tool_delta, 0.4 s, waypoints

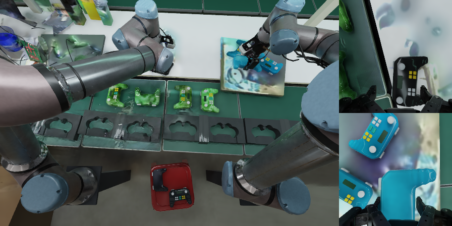R 402 647 508, -2 100 0, -14 0 -99, 72. L -62 666 512, 6 100 1, 31 -3 95, 88. Camera 757, 0 94 33, 100 0 0

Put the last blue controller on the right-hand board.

R500500500500500500460 L497519502501505504499
